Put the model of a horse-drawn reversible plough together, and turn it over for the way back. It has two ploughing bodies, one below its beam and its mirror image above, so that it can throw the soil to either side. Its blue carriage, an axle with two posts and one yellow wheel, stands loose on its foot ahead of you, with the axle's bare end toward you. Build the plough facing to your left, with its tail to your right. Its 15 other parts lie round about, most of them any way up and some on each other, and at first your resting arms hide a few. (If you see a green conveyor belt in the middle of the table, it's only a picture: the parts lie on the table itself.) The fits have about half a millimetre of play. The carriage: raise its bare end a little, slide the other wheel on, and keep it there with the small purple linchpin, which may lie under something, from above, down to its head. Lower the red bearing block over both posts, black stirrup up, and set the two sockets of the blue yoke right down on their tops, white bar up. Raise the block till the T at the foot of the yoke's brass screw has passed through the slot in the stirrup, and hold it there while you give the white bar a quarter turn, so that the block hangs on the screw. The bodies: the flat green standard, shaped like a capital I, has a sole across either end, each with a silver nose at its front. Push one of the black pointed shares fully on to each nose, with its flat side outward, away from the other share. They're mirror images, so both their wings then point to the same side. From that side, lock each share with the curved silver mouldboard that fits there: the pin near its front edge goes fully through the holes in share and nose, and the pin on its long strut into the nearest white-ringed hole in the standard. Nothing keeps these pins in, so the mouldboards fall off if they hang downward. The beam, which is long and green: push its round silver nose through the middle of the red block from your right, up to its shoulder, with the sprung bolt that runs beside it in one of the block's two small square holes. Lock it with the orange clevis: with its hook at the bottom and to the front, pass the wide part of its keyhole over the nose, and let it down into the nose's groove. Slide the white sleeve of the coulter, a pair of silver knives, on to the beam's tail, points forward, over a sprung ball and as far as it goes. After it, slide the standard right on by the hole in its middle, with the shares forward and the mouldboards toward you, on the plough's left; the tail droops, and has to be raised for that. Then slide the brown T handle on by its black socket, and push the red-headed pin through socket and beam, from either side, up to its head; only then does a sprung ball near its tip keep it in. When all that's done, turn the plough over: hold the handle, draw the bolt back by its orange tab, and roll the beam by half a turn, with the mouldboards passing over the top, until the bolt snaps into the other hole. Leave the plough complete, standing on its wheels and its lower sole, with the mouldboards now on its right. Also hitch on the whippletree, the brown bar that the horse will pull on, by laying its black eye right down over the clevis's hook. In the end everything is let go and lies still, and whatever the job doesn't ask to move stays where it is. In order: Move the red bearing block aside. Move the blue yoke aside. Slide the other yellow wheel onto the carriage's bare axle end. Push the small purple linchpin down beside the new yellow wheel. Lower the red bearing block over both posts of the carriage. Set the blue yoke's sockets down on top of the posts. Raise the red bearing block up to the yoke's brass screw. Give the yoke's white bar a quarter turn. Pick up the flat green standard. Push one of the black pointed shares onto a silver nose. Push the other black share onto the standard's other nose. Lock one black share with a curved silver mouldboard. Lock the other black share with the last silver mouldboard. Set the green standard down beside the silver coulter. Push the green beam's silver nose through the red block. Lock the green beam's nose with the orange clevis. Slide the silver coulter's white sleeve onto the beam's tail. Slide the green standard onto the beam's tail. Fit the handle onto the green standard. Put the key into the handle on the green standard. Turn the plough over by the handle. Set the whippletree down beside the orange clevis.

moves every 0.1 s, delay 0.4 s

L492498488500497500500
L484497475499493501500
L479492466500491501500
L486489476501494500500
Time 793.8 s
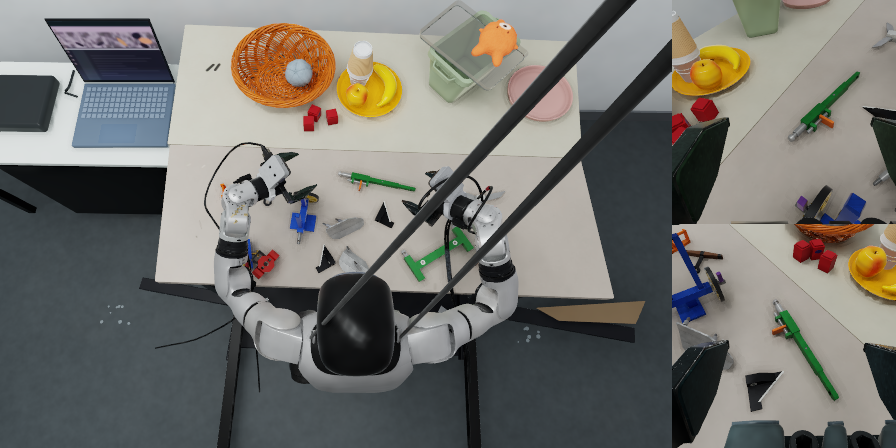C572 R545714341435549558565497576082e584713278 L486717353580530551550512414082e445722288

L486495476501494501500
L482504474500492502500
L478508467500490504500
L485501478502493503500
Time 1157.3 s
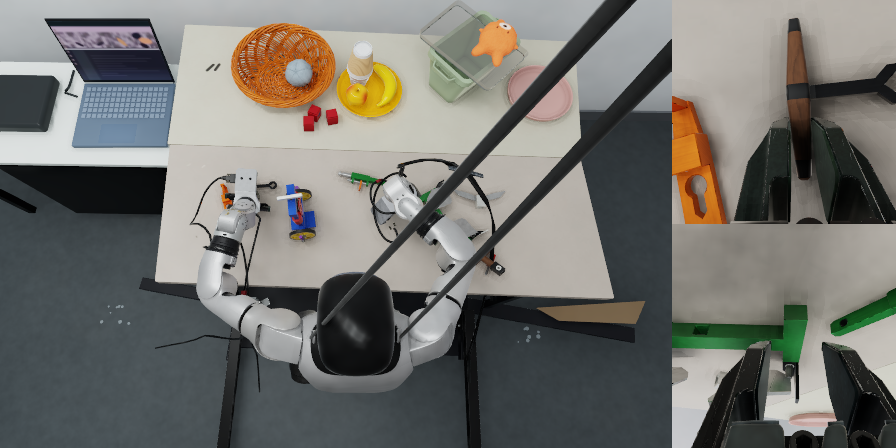C572 R553752349544586525450500587031e563707301 L446757356496576564600508497012e440715285

hold
hold
hold
L500502499501502499490
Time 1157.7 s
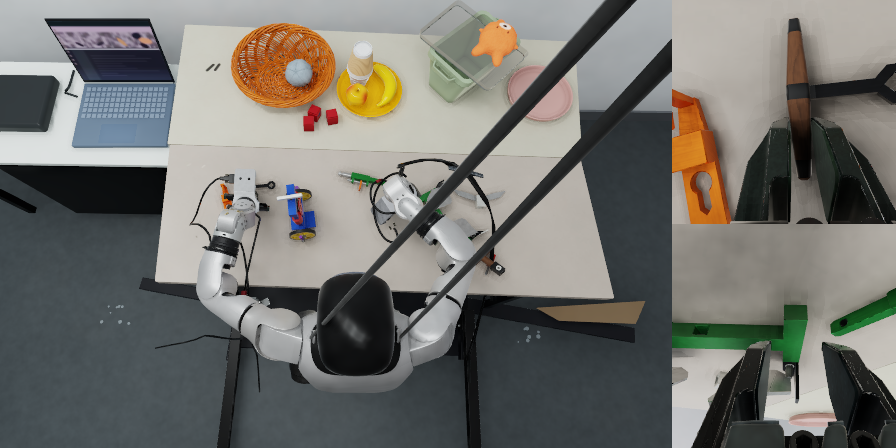C572 R553752349544586525450500587031e563707301 L446757356495576564600508499012e440715285

L500505498501503499490
L499506498502504499490
L500506498502504500490
L499505498501503501490
L500502499
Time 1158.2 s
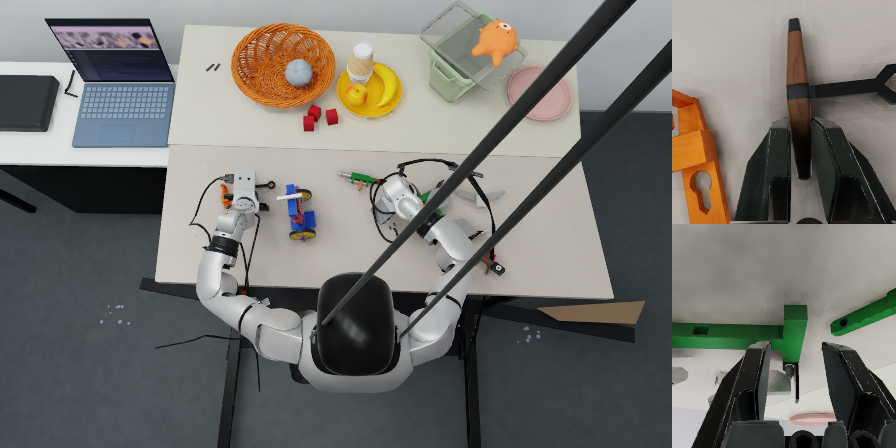C572 R553752349544586525450500587031e563707301 L446757356495577564600508499012e440715285

L500502499
L499502499
L499502498
L499502498
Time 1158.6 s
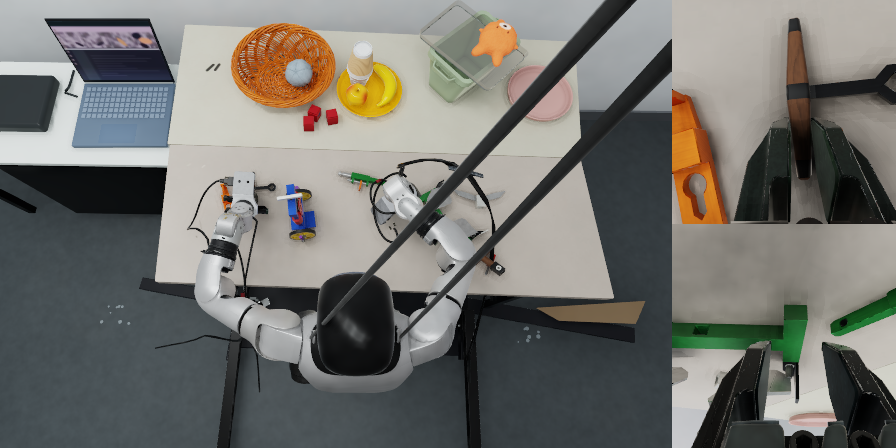C572 R553752349544586525450500587031e563707301 L446759355499575566600506495012e439715283

L500502499
L500502499
L500502499
L500502499
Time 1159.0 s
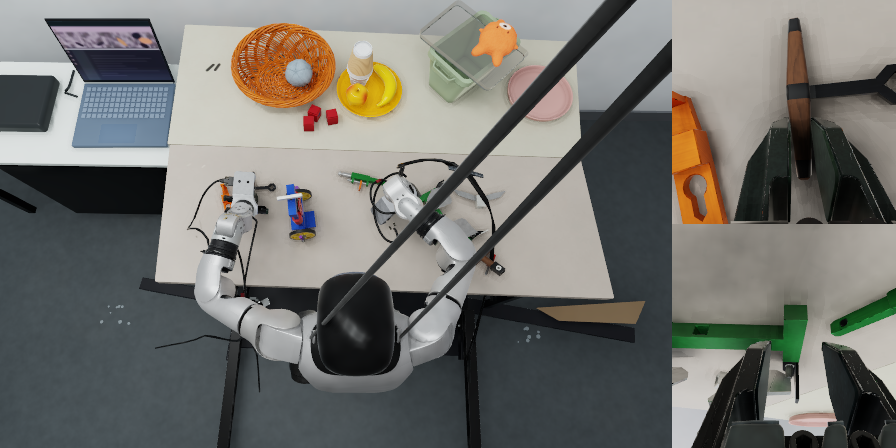C572 R553752349544586525450500587031e563707301 L446759355499575566600506495012e439715283

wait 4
L500501499500500500514
L500501499500500500510
L500500500500500500507
L501498501
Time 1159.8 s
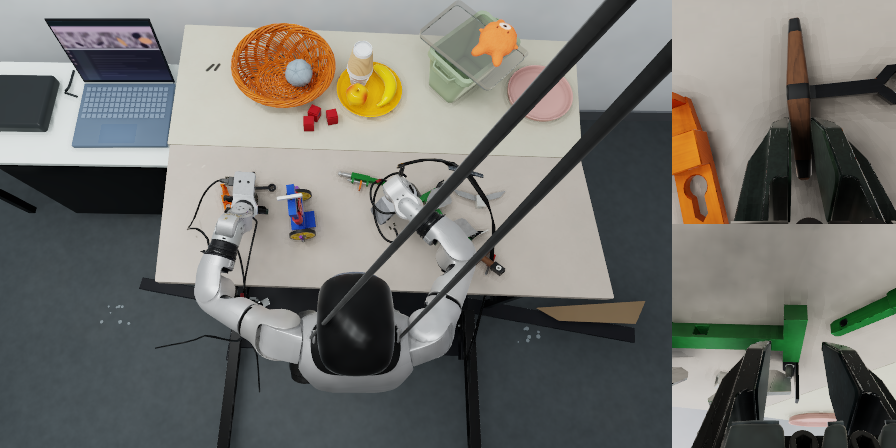C572 R553752349544586525450500587031e563707301 L446759355499575566600507494012e439715283

L501498501
L501498501
L501497500
L501496498
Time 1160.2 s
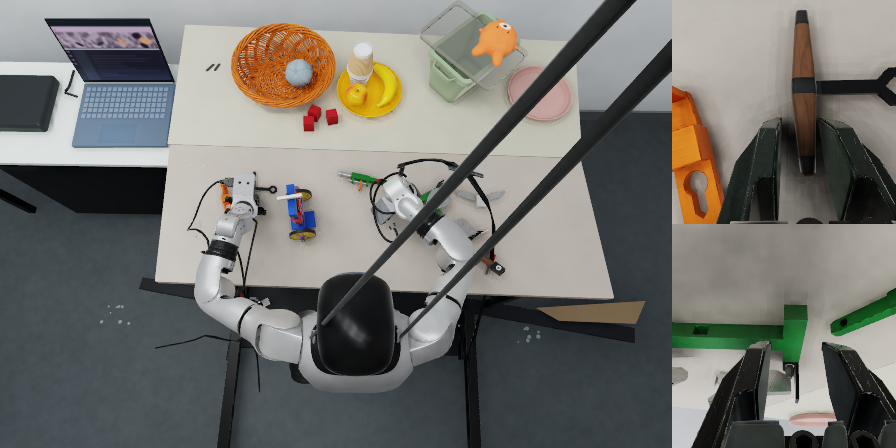C572 R553752349544586525450500587031e563707301 L445760355498576566600507494021e439715283

L500489493
L499483489
L500479486
L502479486
L501485491
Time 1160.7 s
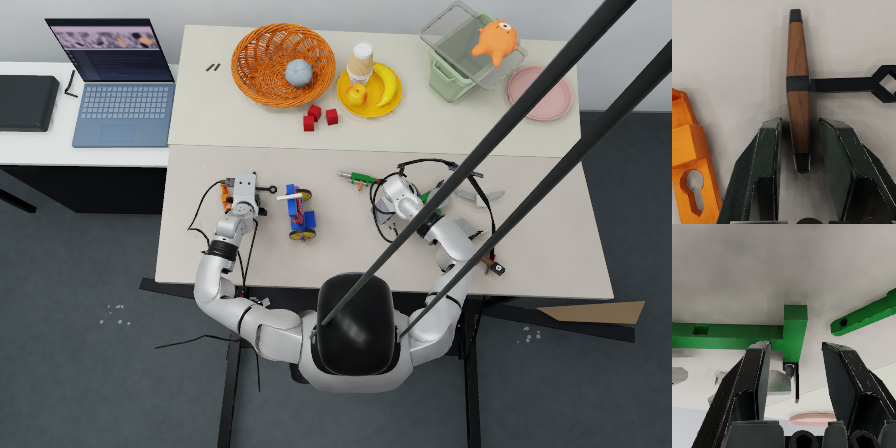C572 R553752349544586525450500587031e563707301 L446760354499576565600507493021e438715283

L501491497
L500497501
L498498501
L498498501
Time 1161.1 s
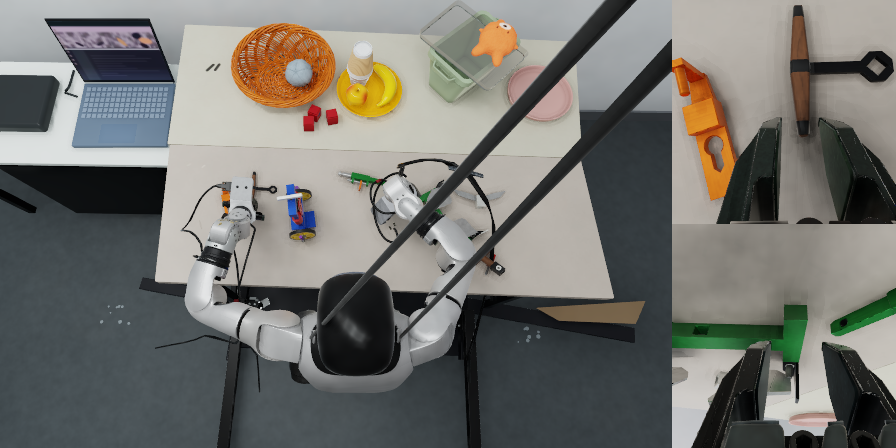C572 R553752349544586525450500587031e563707301 L446754349498576565600508494021e435713279

L498498501
hold
hold
hold
R491481494 L500483502503514503540
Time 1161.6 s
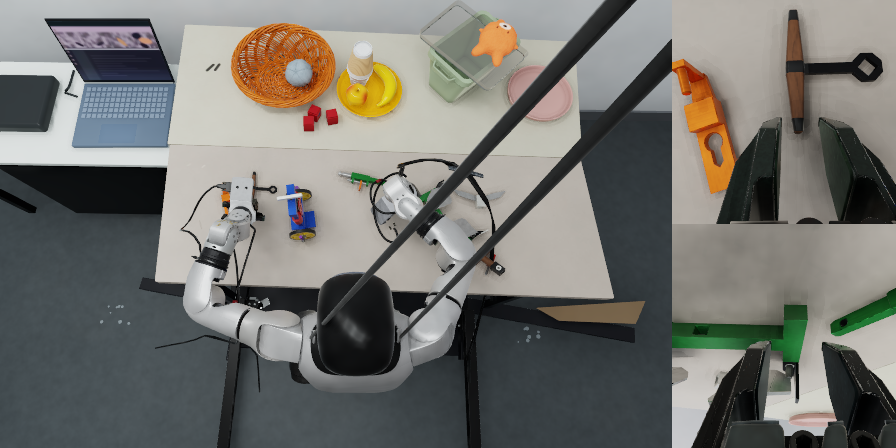C572 R553752349544586525450500587031e563707302 L446752349499575566600507493021e435712278

R482463489 L501467504506528506540
R486452480 L501457505507537510540
R496457471497501500500 L506459504506540510527
R513464464496502499500 L506459501505535509515
R520468461495501499500 L503460499504529507505
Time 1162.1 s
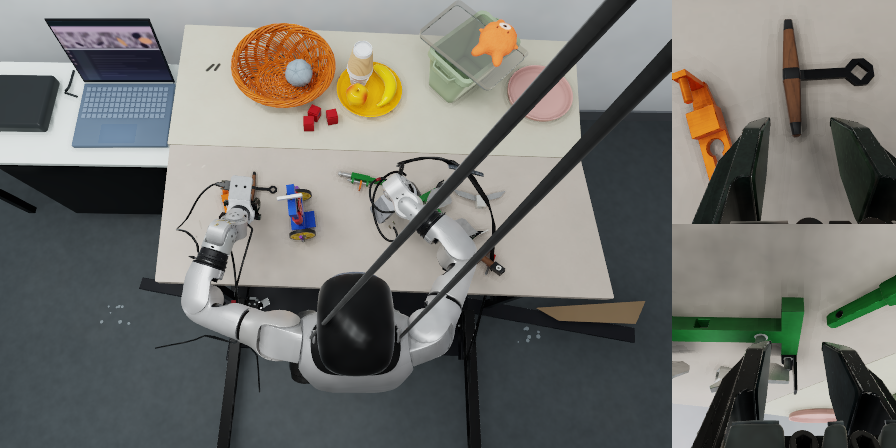C572 R552747349543586527450498587031e563703302 L446748349504574567599507486044e434709278

R529494466495500499500 L506461496502519503500
R534518473495500500500 L508461494501511500500
R532541490496499500500 L512462491500506497500
R528549505e507513499 L516463489499505495500
